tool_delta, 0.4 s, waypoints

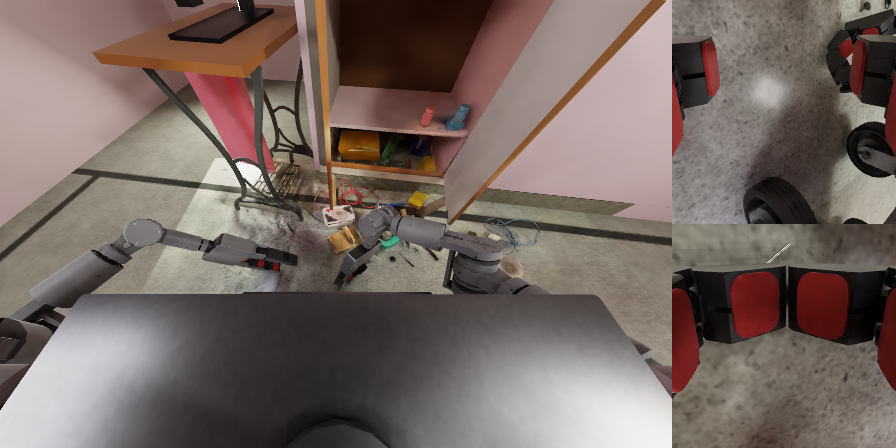R 41 932 255, -26 94 -23, -71 -35 -62, 1. L -222 774 288, 69 73 6, 73 -68 -6, 106. Base. Camera 931, 0 84 54, 100 0 0

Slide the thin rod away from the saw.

R503505492500500500499 L500500500500500500500 B500500500
